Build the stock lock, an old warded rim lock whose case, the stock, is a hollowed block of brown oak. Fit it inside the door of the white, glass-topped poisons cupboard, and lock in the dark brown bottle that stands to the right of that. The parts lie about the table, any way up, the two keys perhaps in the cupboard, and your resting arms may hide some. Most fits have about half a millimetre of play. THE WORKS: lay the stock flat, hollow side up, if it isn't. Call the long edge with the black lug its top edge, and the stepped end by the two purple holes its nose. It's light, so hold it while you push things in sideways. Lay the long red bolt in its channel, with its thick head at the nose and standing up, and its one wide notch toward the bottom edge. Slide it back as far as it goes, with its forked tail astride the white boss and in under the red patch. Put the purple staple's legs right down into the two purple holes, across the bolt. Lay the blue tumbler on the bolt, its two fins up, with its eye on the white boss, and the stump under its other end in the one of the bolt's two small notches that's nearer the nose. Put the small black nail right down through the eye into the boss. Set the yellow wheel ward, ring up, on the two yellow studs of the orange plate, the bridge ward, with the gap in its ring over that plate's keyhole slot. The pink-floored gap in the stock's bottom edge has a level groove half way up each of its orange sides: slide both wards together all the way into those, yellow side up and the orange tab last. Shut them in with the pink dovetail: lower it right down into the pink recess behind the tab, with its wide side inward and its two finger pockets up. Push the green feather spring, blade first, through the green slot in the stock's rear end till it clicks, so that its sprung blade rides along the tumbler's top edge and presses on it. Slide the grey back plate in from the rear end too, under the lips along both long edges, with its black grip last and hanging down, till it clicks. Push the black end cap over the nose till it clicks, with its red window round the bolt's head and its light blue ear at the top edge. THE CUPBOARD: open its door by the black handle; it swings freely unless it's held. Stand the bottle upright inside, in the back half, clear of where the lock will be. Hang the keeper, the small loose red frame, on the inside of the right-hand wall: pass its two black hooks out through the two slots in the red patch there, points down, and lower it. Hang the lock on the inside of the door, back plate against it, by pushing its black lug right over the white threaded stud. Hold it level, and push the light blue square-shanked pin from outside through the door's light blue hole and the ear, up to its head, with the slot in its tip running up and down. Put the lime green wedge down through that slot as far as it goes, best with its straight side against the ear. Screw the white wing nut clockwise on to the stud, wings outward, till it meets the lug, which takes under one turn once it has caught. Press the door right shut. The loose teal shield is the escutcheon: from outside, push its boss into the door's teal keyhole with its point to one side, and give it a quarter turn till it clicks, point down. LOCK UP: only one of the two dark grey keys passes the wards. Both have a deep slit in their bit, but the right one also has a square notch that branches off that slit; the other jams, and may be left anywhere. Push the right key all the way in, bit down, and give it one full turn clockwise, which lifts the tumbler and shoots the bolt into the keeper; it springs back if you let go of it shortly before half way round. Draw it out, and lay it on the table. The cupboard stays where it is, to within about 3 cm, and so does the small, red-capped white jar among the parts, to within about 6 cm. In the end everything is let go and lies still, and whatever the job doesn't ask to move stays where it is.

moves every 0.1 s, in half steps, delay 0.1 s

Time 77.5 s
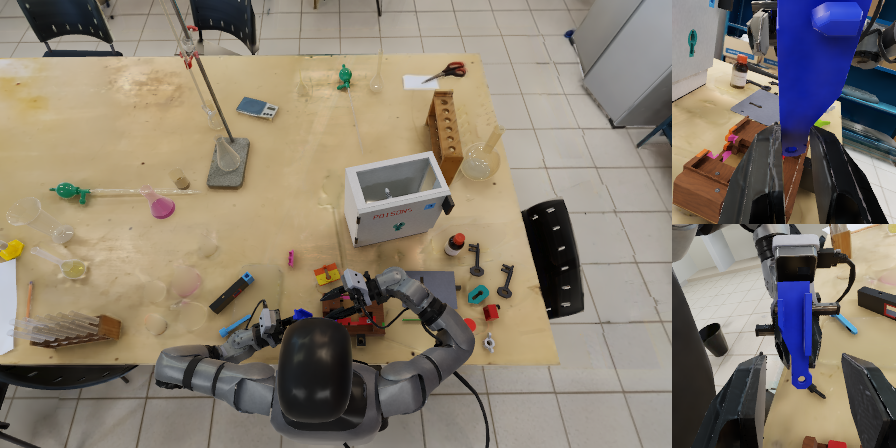C564 R489710296407519470476528593042e564703277 L483721292595489529526474407015e413695265

R498496496
hold
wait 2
R488498497498498502500
R478500493498494502500
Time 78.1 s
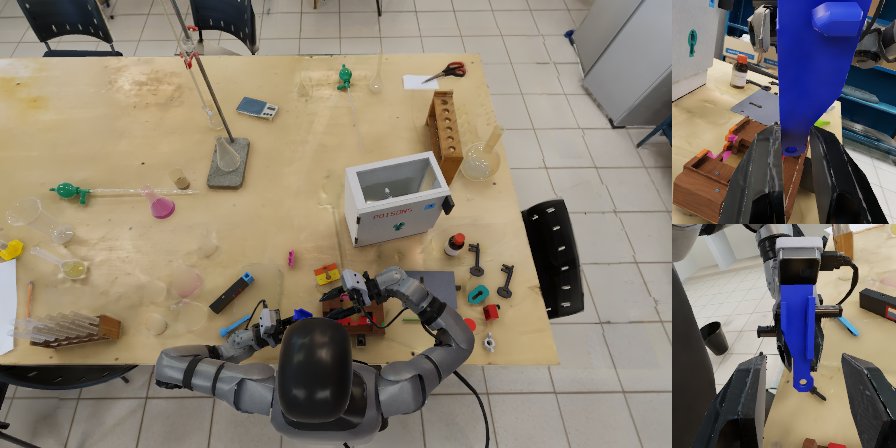C564 R488710296407519469474527593042e563703278 L483721292595489529526474407015e413695265

R469502492496494502500
R472508494496496500500
R472510494
R472512494
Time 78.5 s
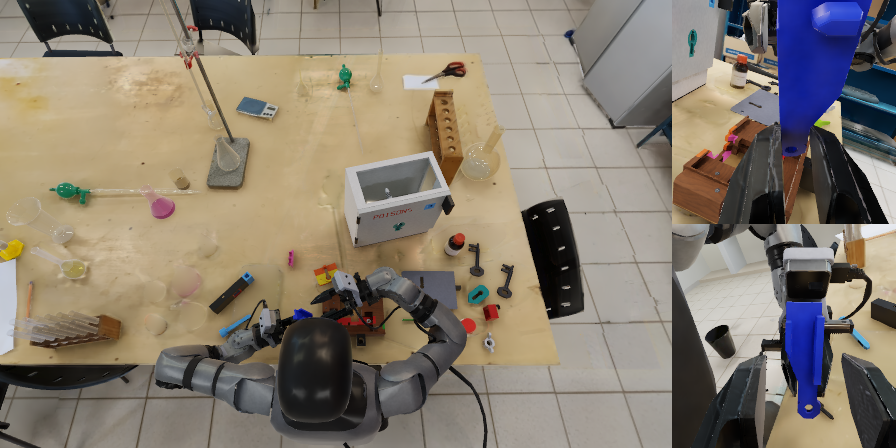C564 R483709294408516465470528591042e560705280 L483721292595489529526474407015e413695265

R474510494
R477508491
R484508495
R490506495
